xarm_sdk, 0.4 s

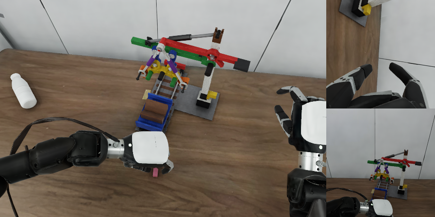R 528 -302 188, 75 27 -60, 61 6 79, 28, tips -9 131 178, -6 180 173, -12 129 110, -34 125 105, -51 127 109. L 348 -2 36, -25 -6 -97, 2 -100 6, 30, tips 53 131 170, 49 182 163, 41 132 105, 62 128 97, 78 128 96. Camera 170 -50 759, 46 6 -88, 12 -99 -1
right.set_servo_cartesian([528.3, -301.5, 188.4, 127.1, -6.8, 104.5])
right.set_gripper_position(239)
right.move_thumb(-9.0, 130.6, 178.2)
right.move_index(-6.0, 179.9, 172.6)
right.move_middle(-12.2, 129.0, 110.3)
right.move_ring(-34.1, 125.1, 105.0)
right.move_little(-50.8, 126.9, 108.9)
left.set_servo_cartesian([348.5, -2.3, 35.9, 176.3, 14.5, 0.1])
left.set_gripper_position(250)
left.move_thumb(53.2, 130.5, 169.9)
left.move_index(48.8, 181.7, 163.4)
left.move_middle(40.7, 131.8, 105.3)
left.move_ring(62.2, 128.3, 97.1)
left.move_little(77.8, 127.9, 95.8)

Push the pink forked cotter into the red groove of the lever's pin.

right.set_servo_cartesian([528.3, -301.6, 188.3, 127.1, -6.8, 104.4])
right.set_gripper_position(281)
right.move_thumb(-9.0, 130.9, 178.1)
left.set_servo_cartesian([344.1, 1.0, 11.1, 176.8, 14.6, 0.7])
left.set_gripper_position(237)
left.move_thumb(53.0, 131.3, 169.8)
left.move_index(48.6, 181.2, 163.3)
